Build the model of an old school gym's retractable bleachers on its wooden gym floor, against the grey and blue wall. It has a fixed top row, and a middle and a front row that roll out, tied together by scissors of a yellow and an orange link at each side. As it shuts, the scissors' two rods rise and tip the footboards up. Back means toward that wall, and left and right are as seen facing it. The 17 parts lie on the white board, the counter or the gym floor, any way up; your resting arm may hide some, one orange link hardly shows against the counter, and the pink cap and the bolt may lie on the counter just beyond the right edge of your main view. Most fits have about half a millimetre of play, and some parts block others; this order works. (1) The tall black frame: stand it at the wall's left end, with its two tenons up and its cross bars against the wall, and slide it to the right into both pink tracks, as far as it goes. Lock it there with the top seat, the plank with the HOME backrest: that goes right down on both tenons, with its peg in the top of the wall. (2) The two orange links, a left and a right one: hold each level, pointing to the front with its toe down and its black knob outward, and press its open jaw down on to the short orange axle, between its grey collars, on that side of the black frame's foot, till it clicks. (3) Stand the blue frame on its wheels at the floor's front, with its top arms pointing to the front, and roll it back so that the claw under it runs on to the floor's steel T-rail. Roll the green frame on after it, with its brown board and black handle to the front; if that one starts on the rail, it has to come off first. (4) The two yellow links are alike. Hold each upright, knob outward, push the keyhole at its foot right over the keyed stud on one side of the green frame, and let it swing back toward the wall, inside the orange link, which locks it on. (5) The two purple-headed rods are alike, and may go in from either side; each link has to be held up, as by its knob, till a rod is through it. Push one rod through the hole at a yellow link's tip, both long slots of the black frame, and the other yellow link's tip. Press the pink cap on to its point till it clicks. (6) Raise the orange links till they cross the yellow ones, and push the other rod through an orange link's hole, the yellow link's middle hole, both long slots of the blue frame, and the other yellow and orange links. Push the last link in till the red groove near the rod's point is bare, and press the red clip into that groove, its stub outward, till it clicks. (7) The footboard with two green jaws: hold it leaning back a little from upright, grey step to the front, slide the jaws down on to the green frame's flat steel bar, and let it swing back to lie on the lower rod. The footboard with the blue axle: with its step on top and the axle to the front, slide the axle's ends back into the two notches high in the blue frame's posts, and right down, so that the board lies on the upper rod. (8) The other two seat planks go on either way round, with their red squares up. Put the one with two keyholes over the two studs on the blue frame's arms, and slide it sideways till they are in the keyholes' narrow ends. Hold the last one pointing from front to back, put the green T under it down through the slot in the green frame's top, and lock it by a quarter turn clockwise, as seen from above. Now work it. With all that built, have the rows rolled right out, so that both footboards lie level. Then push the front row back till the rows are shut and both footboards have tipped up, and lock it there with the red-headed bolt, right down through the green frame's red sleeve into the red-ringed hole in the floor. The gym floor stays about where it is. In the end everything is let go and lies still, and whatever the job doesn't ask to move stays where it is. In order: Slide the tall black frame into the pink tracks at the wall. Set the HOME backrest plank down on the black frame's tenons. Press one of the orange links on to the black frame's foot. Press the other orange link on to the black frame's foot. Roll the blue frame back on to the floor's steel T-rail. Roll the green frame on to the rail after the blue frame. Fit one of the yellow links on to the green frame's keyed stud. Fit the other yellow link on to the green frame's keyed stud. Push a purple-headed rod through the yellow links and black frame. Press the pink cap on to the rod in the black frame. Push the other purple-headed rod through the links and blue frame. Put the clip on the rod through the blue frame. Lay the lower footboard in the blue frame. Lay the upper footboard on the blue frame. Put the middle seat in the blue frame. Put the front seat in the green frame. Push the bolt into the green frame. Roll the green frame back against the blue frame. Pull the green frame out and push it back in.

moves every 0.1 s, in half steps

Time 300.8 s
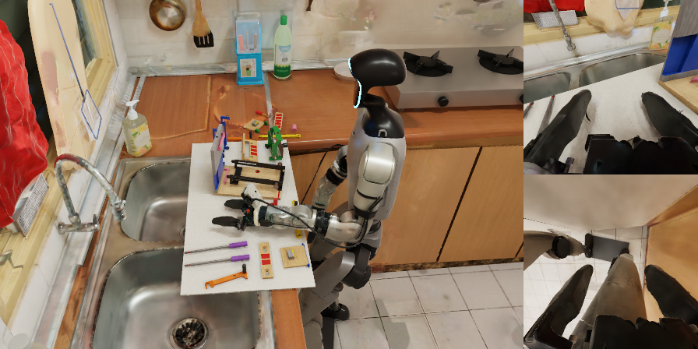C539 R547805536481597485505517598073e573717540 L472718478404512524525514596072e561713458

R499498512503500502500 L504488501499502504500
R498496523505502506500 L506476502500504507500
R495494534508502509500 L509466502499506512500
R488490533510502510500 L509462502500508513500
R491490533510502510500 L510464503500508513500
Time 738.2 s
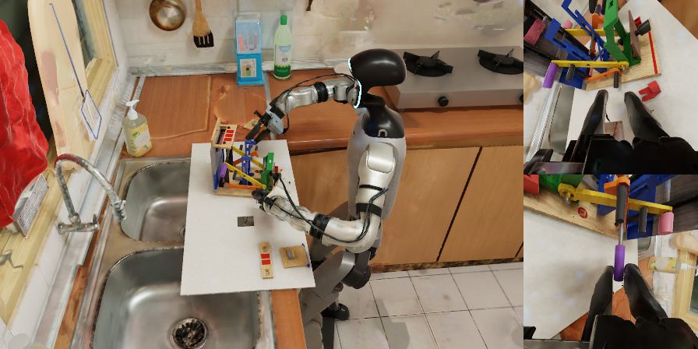C539 R492709552433566467428431510014e569677580 L500714490465547581579561498022e555692430

L501500498494504505500
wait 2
L497500498
L497500498
L497500498
hold
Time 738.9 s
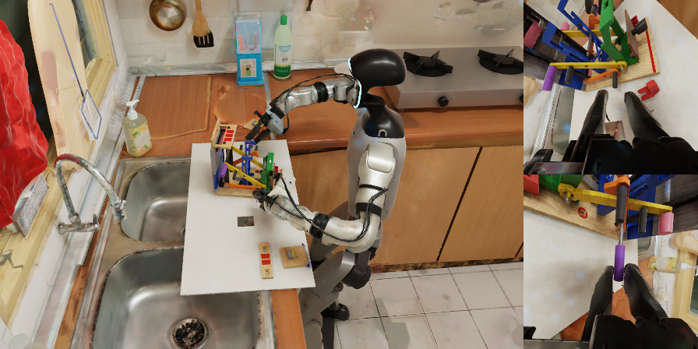C539 R492709552433566467428431510014e569677580 L500714490466549580578562495022e555691430

hold
hold
hold
L494506511
L489512522
L488518526
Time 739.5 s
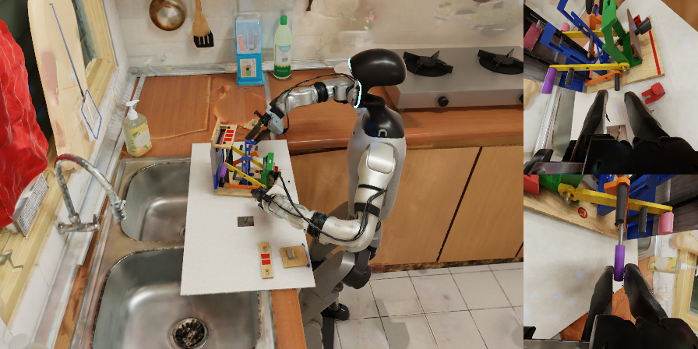C539 R492709552433566467428431510014e569677580 L499715492466548581577563495022e554692431

L492522521
L494520518
L496512512
L497510510
L496510512
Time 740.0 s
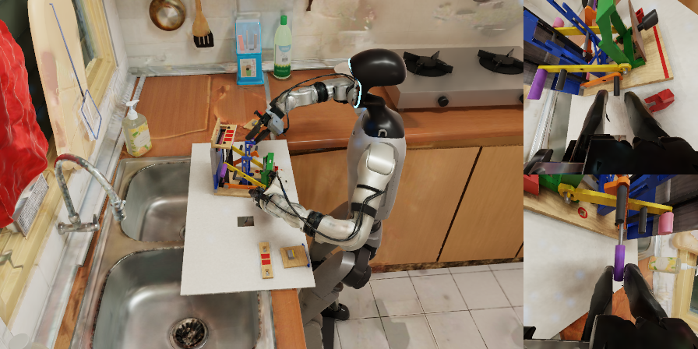C539 R492709552433566467428431510014e569677580 L498717495466549580578563495022e552694433

L495510516
L494512515
L496510512
L500506507
L501504506
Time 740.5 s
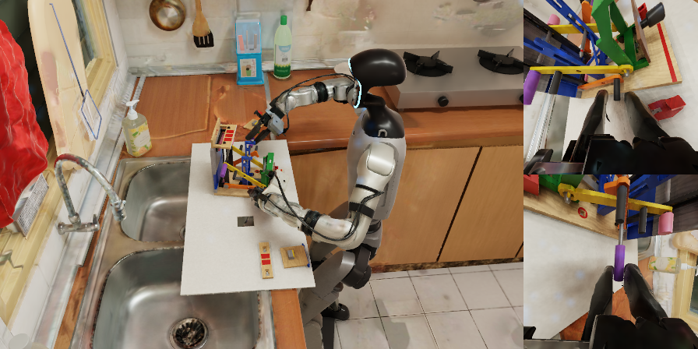C539 R492709552433566467428431510014e569677580 L497719497466549580578563495022e550695435

L500502503
L502500504
hold
hold
L502500504
hold
L500500503
L502500504
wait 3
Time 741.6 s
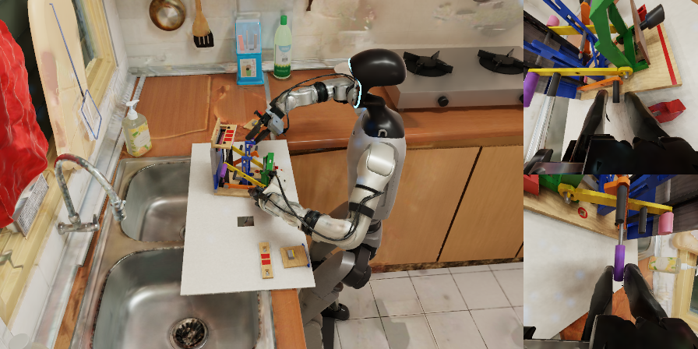C539 R492709552433566467428431510014e569677580 L497719498466549580578563495022e550696435

hold
L500500500498500499478
L500500500498500499478
L500500500498500499491
L500500500500500500493
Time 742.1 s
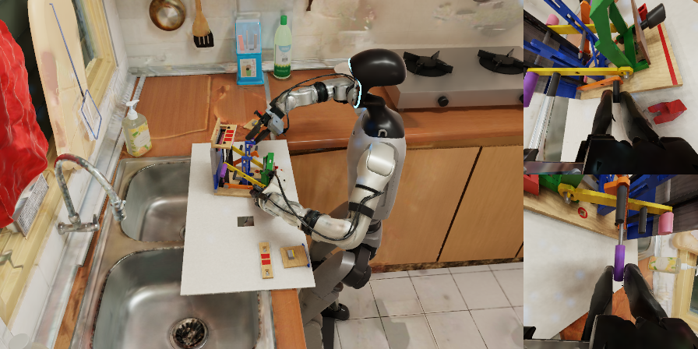C539 R492709552433566467428431510014e569677580 L497719498466550580578562495008e550695435

L500500500500500500493
L500500500500500500493
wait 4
L500488500494500501493
L498476499487502500493
L497462500489502502493
L496458502
L492456504
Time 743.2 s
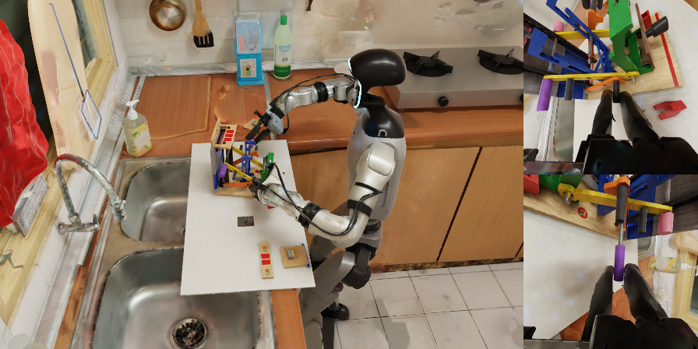C539 R492709552433566467428431510014e569677580 L496713498466554577578562490008e548692434

L488454503
L485456506503496500493
L483456510
L488472506
L495484504
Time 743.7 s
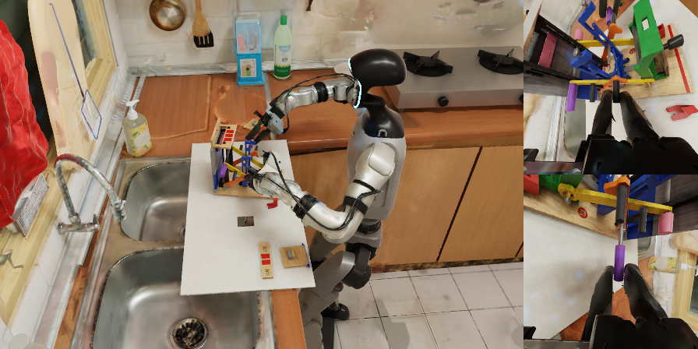C539 R492709552433566467428431510014e569677580 L493706499464554576578562492008e544689435

L499494502
L499494502
L499494502
L499496502
L499496502
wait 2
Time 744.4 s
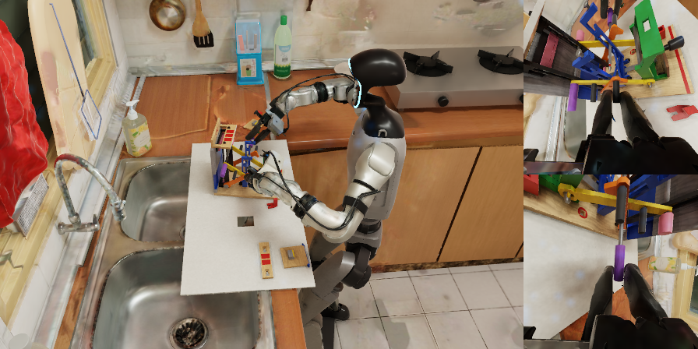C539 R492709552433566467428431510014e569677580 L493705499465554576578562492008e544689435

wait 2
R501500498
R501502496
R502502494
R502502494
R502502494
R500502493
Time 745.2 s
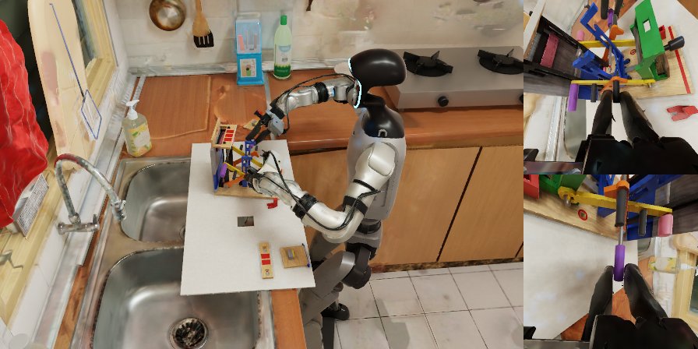C539 R492709551432566468428431510014e569677580 L493705499465554577578562492008e544689435

R500502493
R500500493
R501500496
R499500494
R499500492
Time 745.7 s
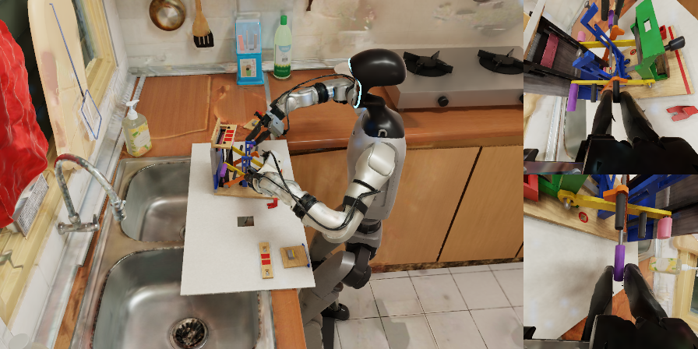C539 R492709551433566467428432510014e568677580 L493705499465554577578562492008e544689435

R499500492
R499500494
R499500494
R499500494
R500500493
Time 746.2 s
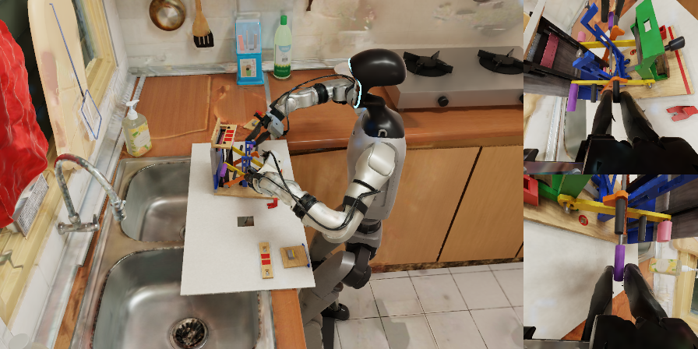C539 R492709549433566467428432510014e568678580 L493705499465554577578562492008e544689435

R500500493
R499500492
R499500492
R499500492
R500498493
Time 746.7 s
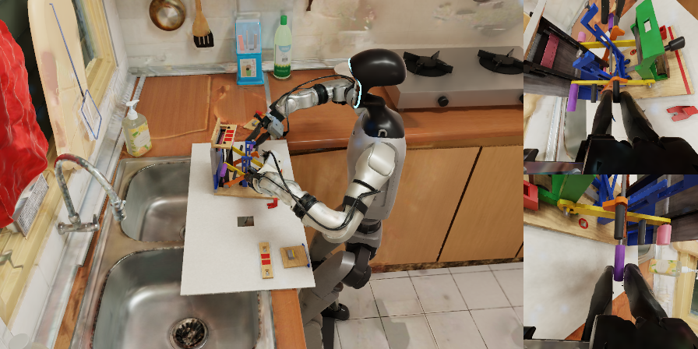C539 R492709548433566467428432510014e567678580 L493705499465554577578562492008e544689435

R500498493
R500500493
R499500492
R499500492
R499500492
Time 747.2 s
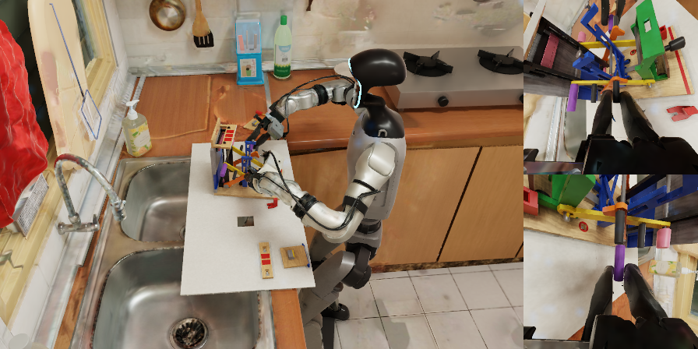C539 R492709547433566467428432510014e567678579 L493705499465554577578562492008e544689435

R499498492
R498498493
R499500494
R499500494
R500500493
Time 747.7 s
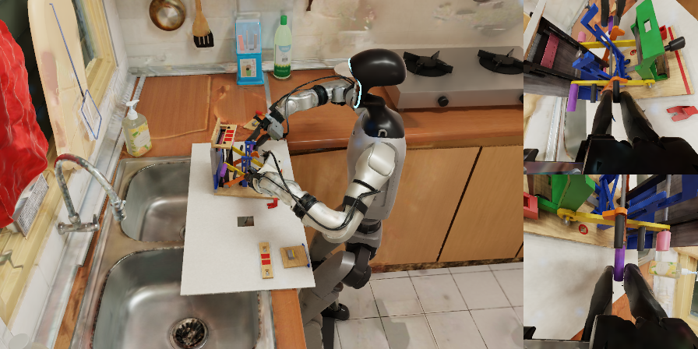C539 R492709546433566467428432510014e566678579 L493705499465554577578562492008e544689435

R499500492
R499498492
R499500492
R498498493
R499498492
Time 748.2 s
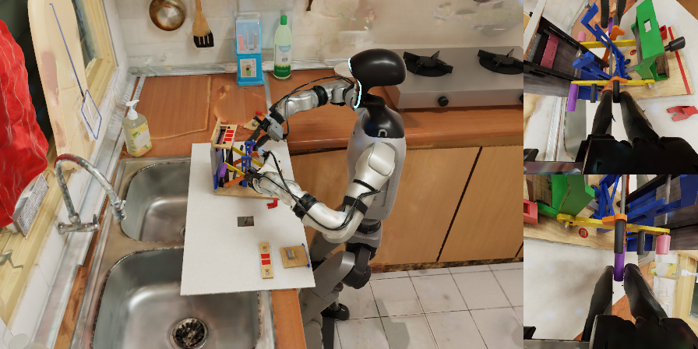C539 R491709544433566467428432510013e565679579 L493705499465554577578562492008e544689435

R498500493
R499500494
R499500494
R498500496
R499500494
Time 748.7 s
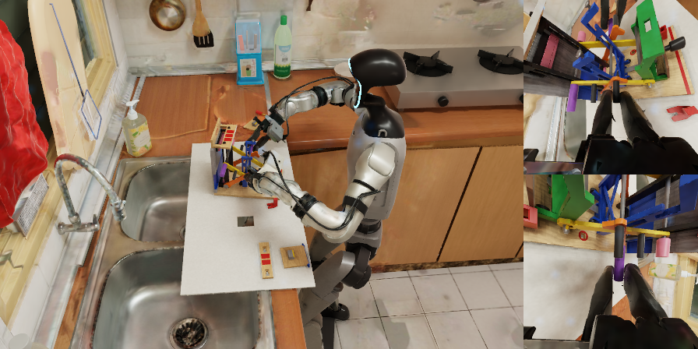C539 R491709543433566467428432510014e565679579 L493705499465554577578562492008e544689435

R498500493
R499500494
R499500494
R499500494
R498500493
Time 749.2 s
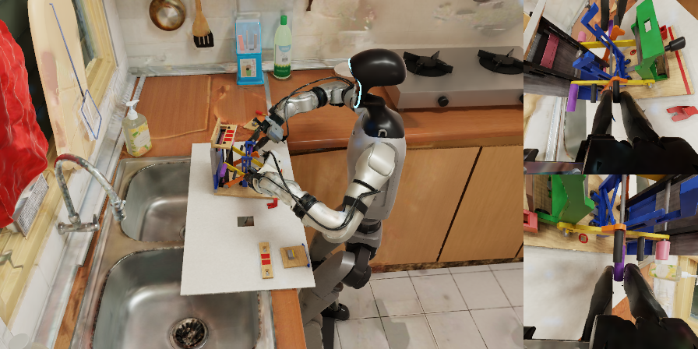C539 R491709542433567467427432510014e564679578 L493705499465554577578562492008e544689435

R499498492
R499498492
R498498493
R498500493
R499500494
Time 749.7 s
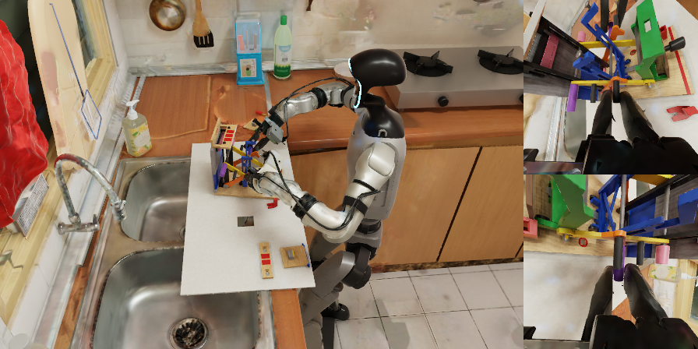C539 R491709541433566467427432510013e563679578 L493705499465554577578562492008e544689435

hold
hold
hold
hold
L500500500500498500523
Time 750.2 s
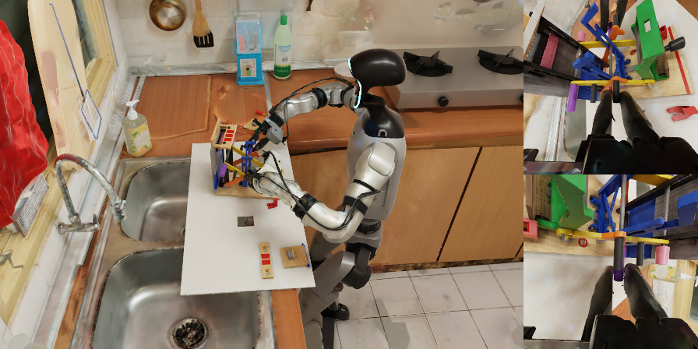C539 R491709541433566467428432510014e563679578 L493705499465554577578562492011e544689435

R500500497 L500500500500498500523
R498500496 L500500497498498499517
R499498494 L498502496
hold
hold
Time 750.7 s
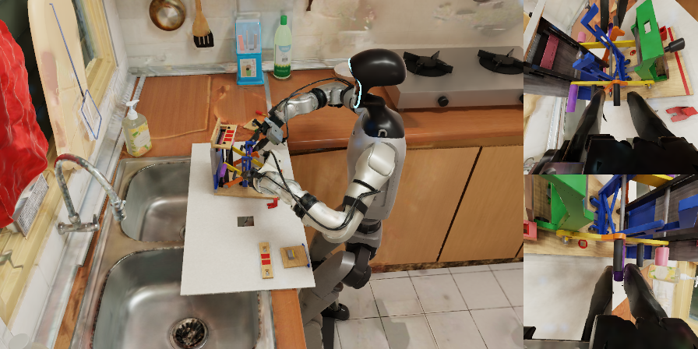C539 R491709540433566468428432510013e563679578 L493705499465554576578562492030e544689435

hold
hold
L508488483
L515474466500502500500
L521464456
L522460457
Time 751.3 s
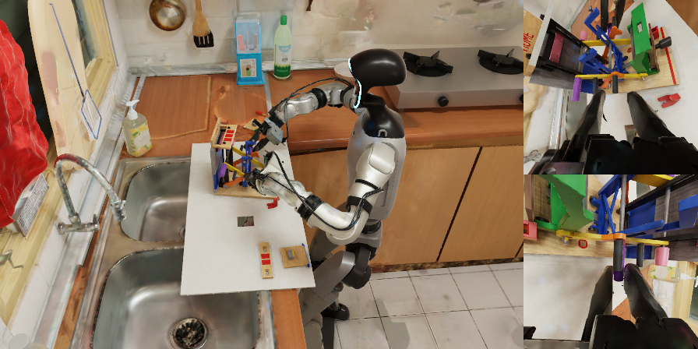C539 R491709540433567468428432510013e563679578 L495702494465555576578562492030e546687432

L521482476501494488500
L518502493500486477500
L520520500498478466500
L522530497494476461500
L525532494491476461500
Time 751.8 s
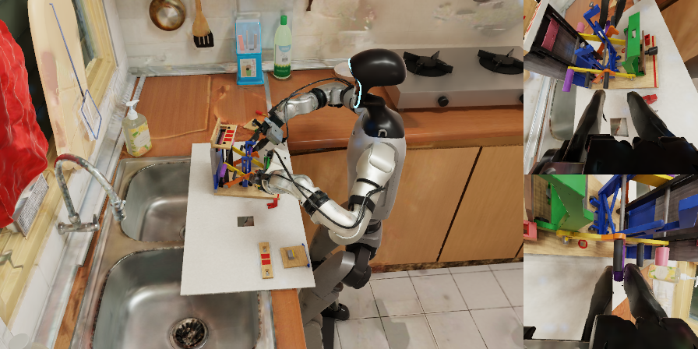C539 R491709540433567468428432510013e563679578 L500702491468562571589546500030e548684430

L524534491491476461500
L527534490490474463500
L527534490489474462500
L530532493489478462500
L529530492489480464500
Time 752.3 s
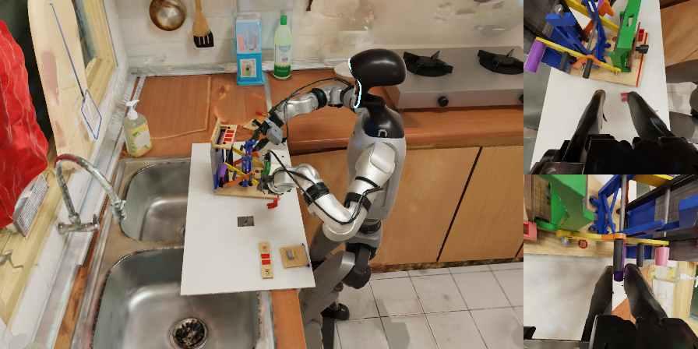C539 R491709540433566468428432510013e563679578 L506707490475575561597521513030e544682431

L523524492490484473500
L520520493493488480500
L518518493492490484500
L515516494494492485500
L514514495494492485500
